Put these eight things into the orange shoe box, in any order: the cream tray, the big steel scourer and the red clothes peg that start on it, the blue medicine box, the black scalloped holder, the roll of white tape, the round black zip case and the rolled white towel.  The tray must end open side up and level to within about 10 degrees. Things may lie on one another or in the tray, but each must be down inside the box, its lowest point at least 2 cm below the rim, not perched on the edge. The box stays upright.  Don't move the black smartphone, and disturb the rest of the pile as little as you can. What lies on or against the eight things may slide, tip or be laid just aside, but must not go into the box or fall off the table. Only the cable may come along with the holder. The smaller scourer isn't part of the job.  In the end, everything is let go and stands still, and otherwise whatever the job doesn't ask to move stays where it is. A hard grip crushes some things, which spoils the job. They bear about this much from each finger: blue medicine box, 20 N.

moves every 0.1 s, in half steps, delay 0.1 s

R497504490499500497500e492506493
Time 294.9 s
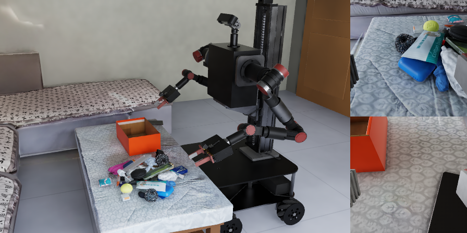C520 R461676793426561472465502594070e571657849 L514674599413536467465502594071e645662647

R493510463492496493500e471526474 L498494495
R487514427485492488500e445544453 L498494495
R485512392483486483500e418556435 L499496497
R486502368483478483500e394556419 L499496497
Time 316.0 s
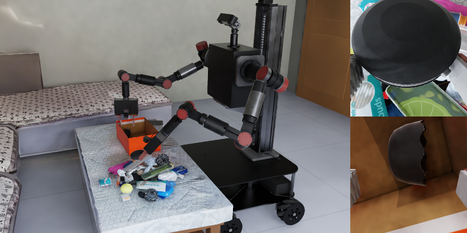C520 R420691746500600499400500496070e478634783 L458677618441577523534498594063e568645592

L534538699495526502500e486540559
L549522737499530508500e488544572
L566498754504532512500e489544579
L576468745510532514500e490540582
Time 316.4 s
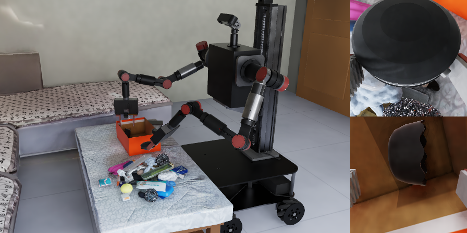C520 R420691746500600499400500496070e478634783 L467682661443576533551501586063e566653604

L581450715515528516500e496534578
L570446664516520515500e501524560
L547462597510510508500e500514539
L518484537503504503500e500506517
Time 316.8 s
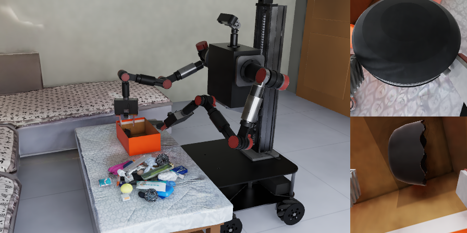C520 R420691746500600499400500496070e478634783 L482674701444566549565500576063e565659618

L502498505
hold
hold
hold
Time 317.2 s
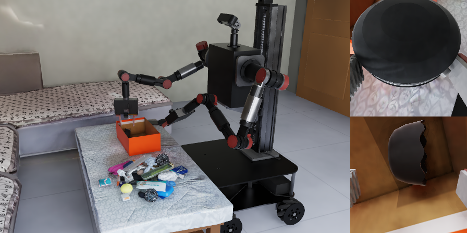C520 R420691746500600499400500496070e478634782 L483672704443565550566500575063e565660620

R517488477496492499500e503500493
R564452422486470492500e513500477
R627412369475442488500e524502460
R679388354469420486500e534504451
R702386380472412489500e538504450
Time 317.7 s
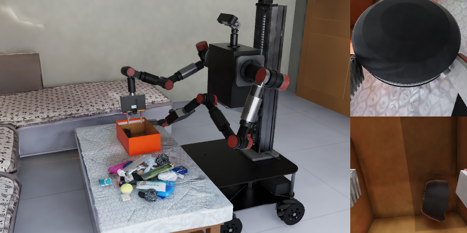C520 R439678727508599487406503465070e482634777 L483672704443565550566500575063e565660620

R685404425479420492500e533502459
R625440464489446496500e523500474
R549478489496478499500e510500491
R509496499
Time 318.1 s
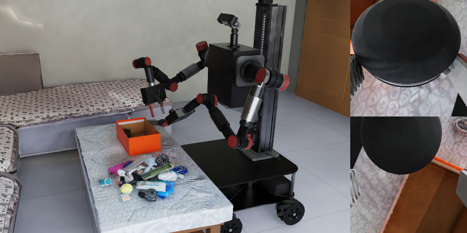C520 R471661713521596481433500426070e487634770 L483672704443565550566500575063e565660620

hold
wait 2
R505524498e509514505
R513566494501500496500e522534510
R517574494502500494500e524536511
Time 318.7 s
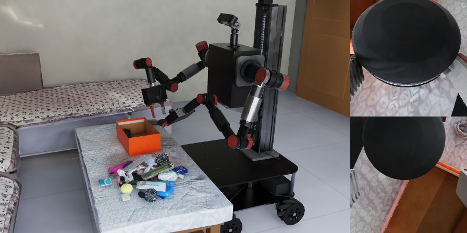C520 R472665712521596481434500425070e488636770 L483672704443565550566500575063e565660620

R510538497e513518505
R502510501
hold
hold
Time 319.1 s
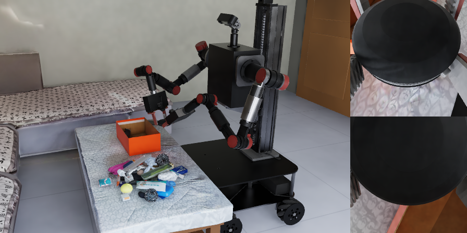C520 R474672712524596483434503425070e491640771 L483672704443565550566500575063e565660620

hold
R500500500500500500494
R500500500500500500494
R500500500500500500488
R500500500500500500488
R500500500500500500488
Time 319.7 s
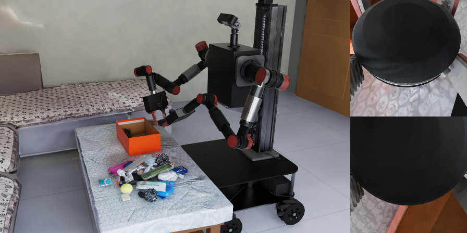C520 R474672712524596483434503425065e491640771 L483672704443565550566500575063e565660620

R500500500500500500494
R501500498500500500494
R500500500500500500494
R500500500500500500504
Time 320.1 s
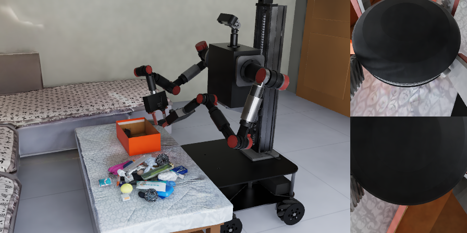C520 R474672712524596483434503425065e491640771 L483672704443565550566500575062e565660620

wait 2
L500500500500500500514
L500500500500500500508
L500500500500500500505
hold
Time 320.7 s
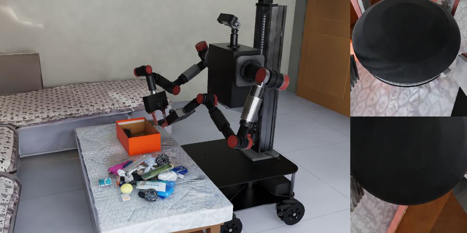C520 R474672712524596483434503425065e491640771 L483672704443565550566500575070e565660619

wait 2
L507492494
L515484489
L512488490e522520527
L510488491e527526540
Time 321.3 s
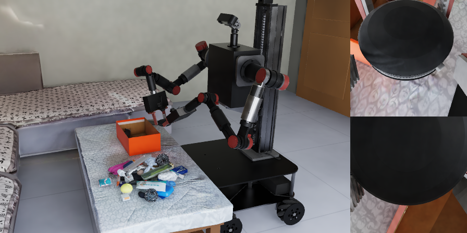C520 R474672712524596483434503425065e491640771 L484670702443565550566500575070e565660619

L516484491
L512486492
L506482496500500500494e510512536
L503476497500500500494e509514550
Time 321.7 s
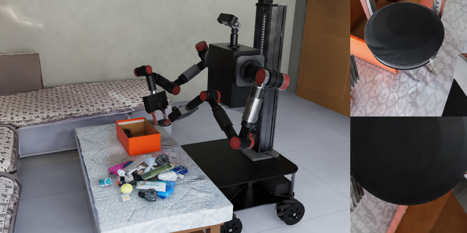C520 R474672712524596483434503425065e491640771 L487667700443565550566500575069e568663624

L506472502503500499488
L503476497502500501488
L501486498500500500488e499502519
L500496500500500500488e503504520
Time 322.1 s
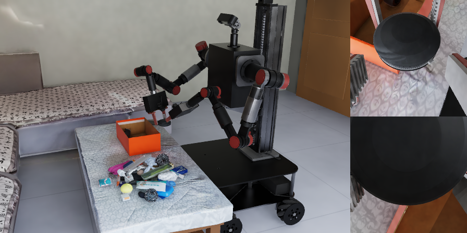C520 R474672712524596483434503425065e491640771 L487662699443565551566500575055e568664630

L501498503500500500488
L500500500500500500488
L500500500500500500488
L500500500500500500489
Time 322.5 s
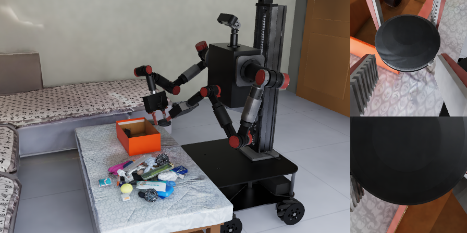C520 R474672712524596483434503425065e491640771 L487662700443565551566500575039e568664632

L500500500500500500493
hold
hold
hold
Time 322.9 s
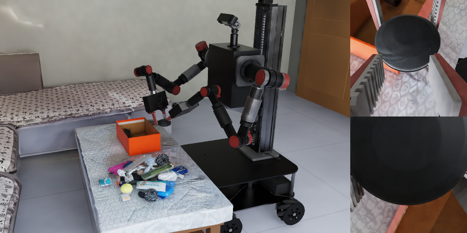C520 R474672712524596483434503425065e490639771 L487662700443565550566500575032e568664632

R482504502500502500500e492496503
R440514507500506500500e474484512
R394522515499510502500e455470522
R371526524499512504500e446460529
R382522530499512504500e451462528
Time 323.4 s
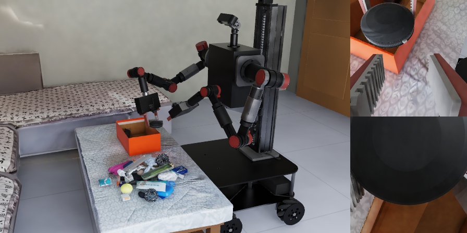C520 R459676714522596481431502428065e485636774 L487662700443565550566500575032e568664632

R420512525499508504500e467474520
R468504511e488490508
R495500502
hold
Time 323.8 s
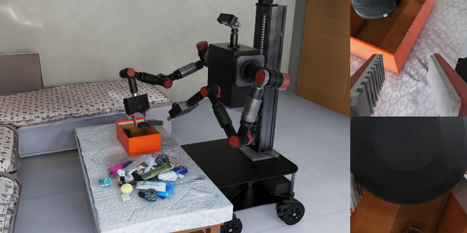C520 R445679718519596480427500432065e479631778 L487662700443565550566500575032e568664632

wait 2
R497528497e504506501
R497594497e515526506
R500642500e524542511
R506620507e521534508
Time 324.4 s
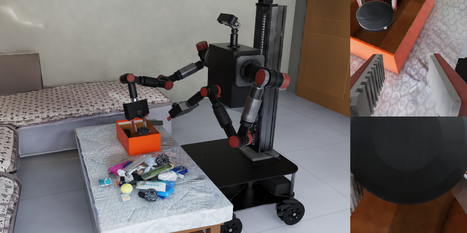C520 R444690717519596479427499431065e481634778 L487662700443565550566500575032e568664632

R505554504e509516504
R504512501
hold
hold
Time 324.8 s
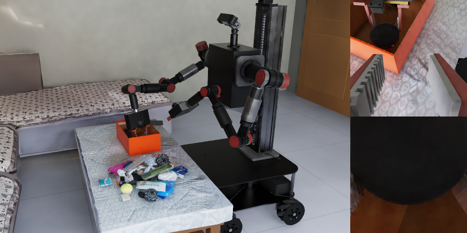C520 R445702718519596479427500431065e483638779 L487662700443565550566500575032e568664632

hold
R500512500
R500524500
R500526500503502499500
R500524500
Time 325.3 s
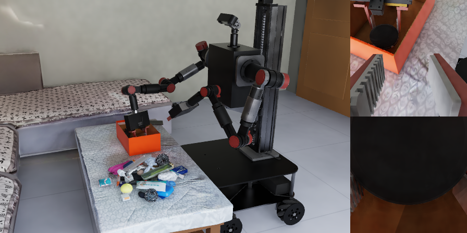C520 R445705718519596479427500432065e483638779 L487662700443565550566500575032e568664632

R500520500
R498510499
R500504500500500500514
R500502500500500500506
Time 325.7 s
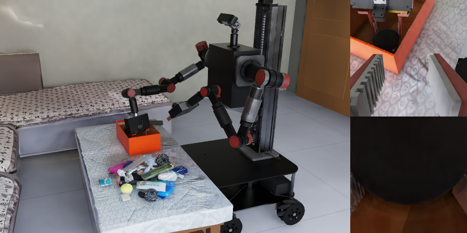C520 R445708718520596480426501432065e483638779 L487662700443565550566500575032e568664632

hold
hold
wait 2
R497488503
R496476505
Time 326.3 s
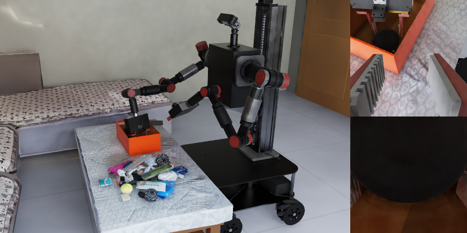C520 R445708718520596480426501432070e483638779 L487662700443565550566500575032e568664632

R496476505
R497476503499500502494
R497474501499500502494
R499472502500500500488
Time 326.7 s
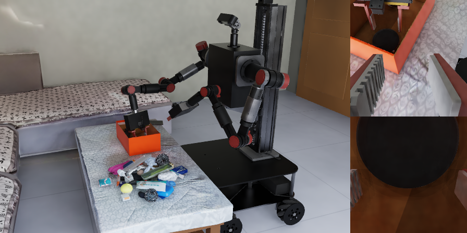C520 R444703718519596480427500432067e483638779 L487662700443565550566500575032e568664632

R499472502501500498488
R497484501500500500488e504496491
R498496499500500500488e507500492
R500500500500500500488
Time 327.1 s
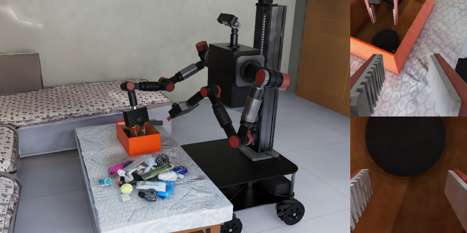C520 R443698719519596480427500432051e482637779 L487662700443565550566500575032e568664632

R500500500500500500488
R500500500500500500488
R500500500500500500488
R500500500500500500488
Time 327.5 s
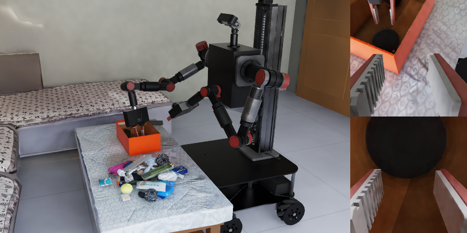C520 R443698719519596480427500432034e483637778 L487662700443565550566500575032e568664632

R500500500500500500488
R500500500500500500492
hold
hold
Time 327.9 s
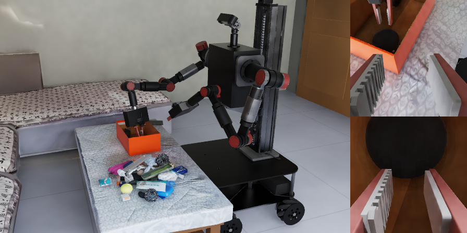C520 R443698719519596480427500432022e483637778 L487662700443565550566500575032e568664632

hold
L497508497496502499500e497498497
L487530482484508498500e485490484
L474558460469516497500e470478467
L462576432457520494500e456466451
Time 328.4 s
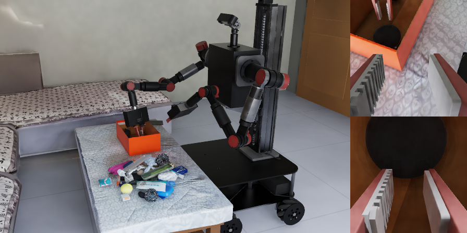C520 R443698719519596480427500432021e483637778 L486666697446569548570505571032e566662630

L451580402450522490500e447452441
L447574375449524487500e443440436
L447558353453522482500e445432432
L450538340460518481500e448424433
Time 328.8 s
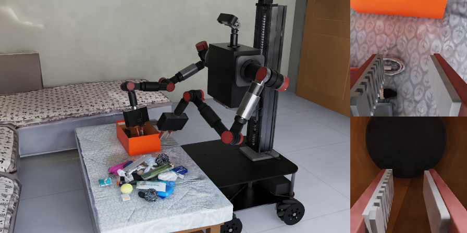C520 R443698719519596480427500432021e483637778 L476683675460587528582521553032e556652618

L456514340468516482500e457422439
L466496352477512483500e465426446
L474484377487506484500e474434456
L484480408493504489500e482448468
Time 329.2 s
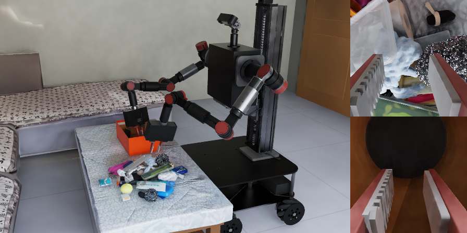C520 R443698719519596480427500432021e483637778 L468686644475596513590519538032e547638606

L491484445496502494500e491468479
L497492480e497488492
L499498497
hold
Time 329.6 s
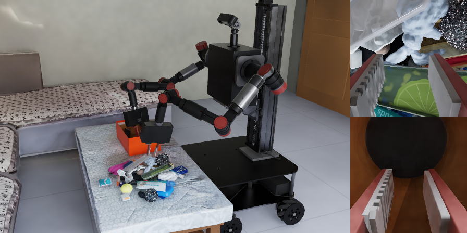C520 R443698719519596480427500432021e483637778 L466684634479597510591516537032e545632602

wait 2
L499512502
L499524504
L497526503
L497528503
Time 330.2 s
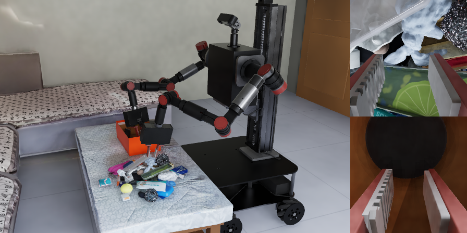C520 R443698719519596480427500432021e483637778 L466686634479597510591516537032e545632602

L499518504
L499518504
L497524503502502501500
L497528503
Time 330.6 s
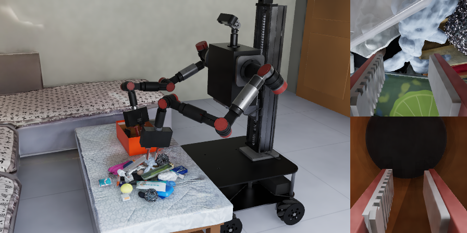C520 R443698719519596480427500432021e483637778 L465691634479597510592516537032e546634603

L499520502
L497520503
L494524504
L490522498
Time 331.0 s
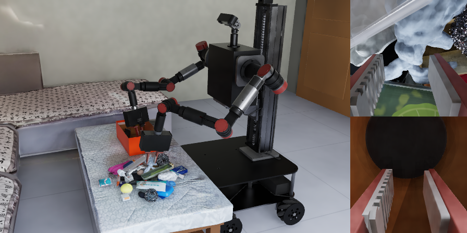C520 R443698719519596480427500432021e483637778 L465696635479597511592516536032e546635604

L485516494
L481506488
L480500486
L479498483
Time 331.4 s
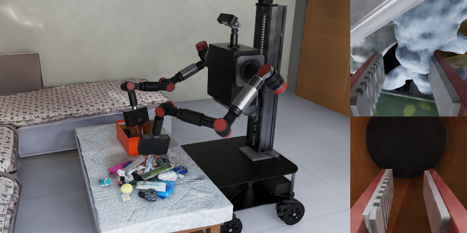C520 R443698719519596480427500432021e483637778 L462699633479597511592516536032e545635606

L476498484
L476496484
L477496483
L488486491
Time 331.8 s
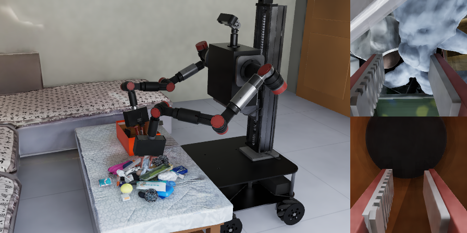C520 R443698719519596480427500432021e483637778 L457699630479597511592516536032e542632607

L499474497
L503478499
L504478501500488500494
L506476502500478500494
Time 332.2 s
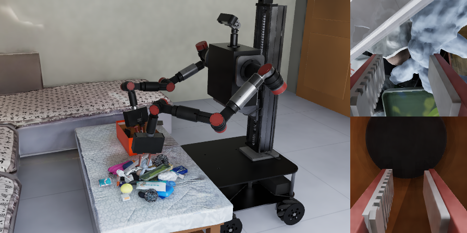C520 R443698719519596480427500432021e483637778 L456695630479597511591516537031e541630607

L504482501500484500489
L506482500498478499491
L508476501498468499495
L504482501499480502500
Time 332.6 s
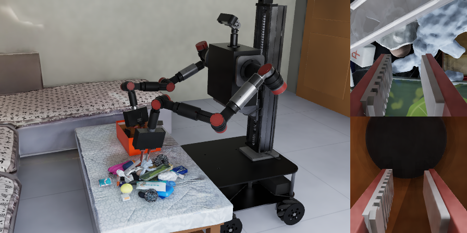C520 R443698719519596480427500432021e483637778 L457690629477597506583516553020e541630607

L504484501499480502500
L507478503500470500500
L506484502500480500500
L502494501
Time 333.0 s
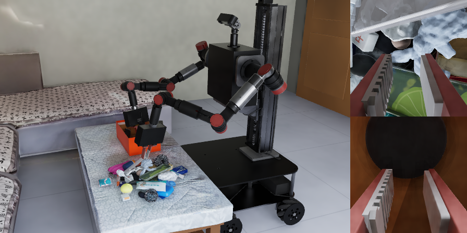C520 R443698719519596480427500432021e483637778 L459686630476597501572517567020e541631608

hold
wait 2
L502502501e499502502
L505504504498494499500e502508507
L512508509496488500500e504514512
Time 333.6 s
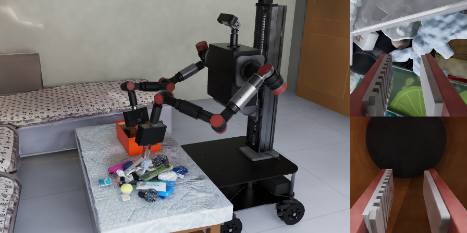C520 R443698719519596480427500432021e483637778 L459685630476597501571517568020e542632608

L518510515495484502500e509524516
L523510517495478502500e511532521
L526508521494474504500e513536527
L529504524495470507500e516540530
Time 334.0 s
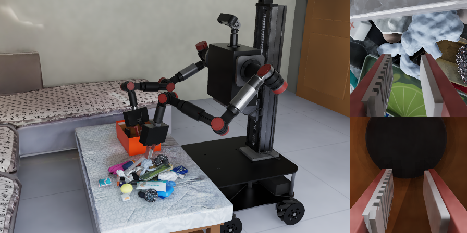C520 R443698719519596480427500432021e483637778 L463687633474596493560521577020e544637612

L531500525496464511500e521544534
L535496526499460515500e524546537
L539492526503456516500e528546539
L541486522504452519500e529544541
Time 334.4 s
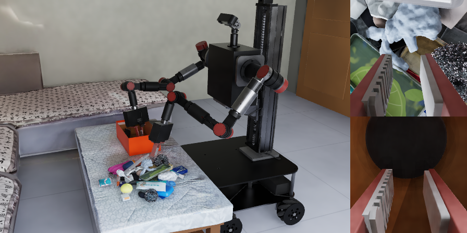C520 R443698719519596480427500432021e483637778 L470686638469594483533527591020e548646619

L543482521507450520500e531542542
L545478517511448521500e533540543
L547478511513448522500e534536541
L548478508516448521500e533532538
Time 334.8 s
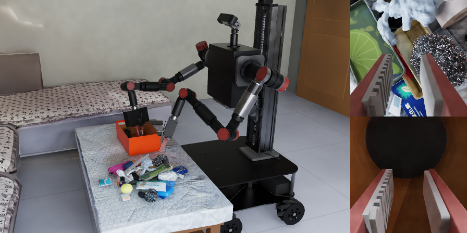C520 R443698719519596480427500432021e483637778 L479682641463590476492523597020e554654627

L549480506516450519500e531528537
L546482503515454516500e528524534
L543486499514460514500e525520529
L535490498513468511500e521516523
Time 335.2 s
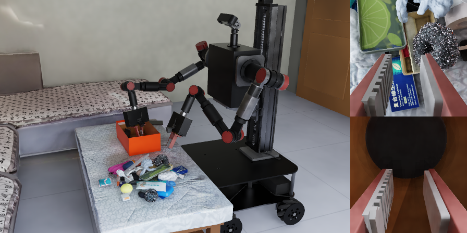C520 R443698719519596480427500432021e483637778 L488677642460587472455509589020e560660635

L526494499510476508500e517512517
L515496499507486505500e509506510
L506498500504494501500e505502504
hold
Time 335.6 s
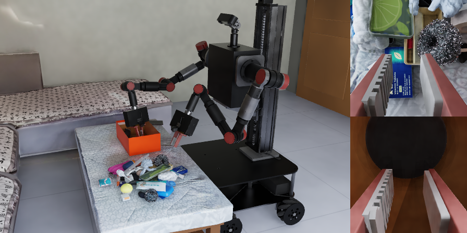C520 R443698719519596480427500432021e483637778 L493676642460587471443501582020e563662638

hold
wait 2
L492504499498502499500e496498494
L468514494496508494500e483488483
L442528489496514488500e468476473
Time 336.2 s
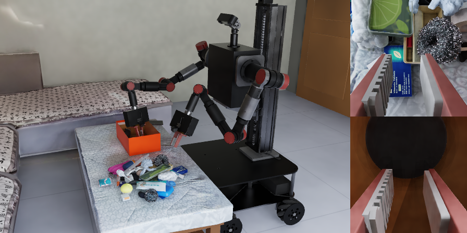C520 R443698719519596480427500432021e483637778 L492677642461587471443501582020e562661637

L424534480500518483500e456466464
L420538474507516481500e451458460
L425536473513510483500e452454458
L435530475516506487500e457454462
